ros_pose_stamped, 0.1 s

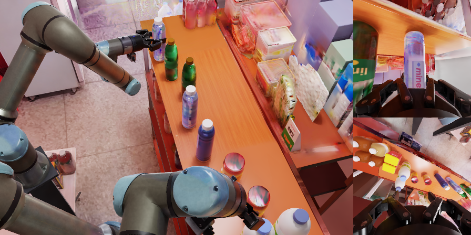R 381 -365 805, 49 2 -87, 0 100 2, 88. L 773 497 517, 97 -4 -23, 4 100 0, 58. Camera 79 -512 1539, 37 47 -80, 79 -62 0
right_pose: {position: {x: 0.3813, y: -0.3648, z: 0.8050}, orientation: {x: 0.000, y: 0.968, z: 0.008, w: 0.252}}
right_gripper: {position: 0.0876}
left_pose: {position: {x: 0.7725, y: 0.4966, z: 0.5168}, orientation: {x: 0.015, y: 0.783, z: -0.012, w: 0.622}}
left_gripper: {position: 0.0585}

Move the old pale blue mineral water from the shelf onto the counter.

left_pose: {position: {x: 0.7745, y: 0.4965, z: 0.5130}, orientation: {x: 0.012, y: 0.783, z: -0.011, w: 0.622}}
left_gripper: {position: 0.0187}
